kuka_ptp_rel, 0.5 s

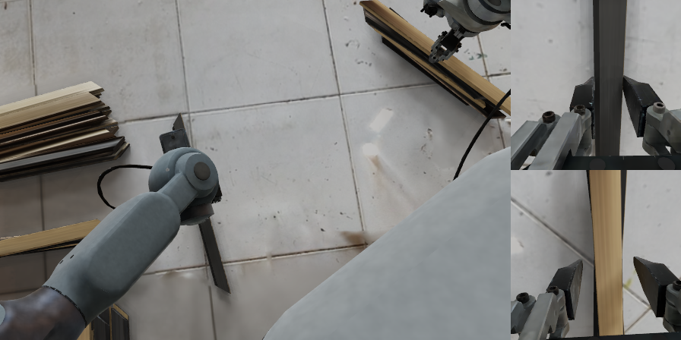R joints -45 17 -32 77 67 -38 -10, 306 -523 89, 8 3 -100, 23 -97 -1, 46. L joints 18 -72 68 -74 -113 30 -52, 354 2 21, 8 -4 -100, -34 -94 1, 23. Camera 113 50 1188, 19 -14 -97, -60 -80 0

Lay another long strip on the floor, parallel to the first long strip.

R: PTP_REL {A1 3.29, A2 -0.27, A3 -4.67, A4 -0.11, A5 1.65, A6 1.23, A7 0.85}
R: GRIP(0.4)
L: PTP_REL {A1 -0.26, A2 -0.30, A3 0.52, A4 0.44, A5 -0.29, A6 -0.24, A7 0.21}
L: GRIP(46.0)
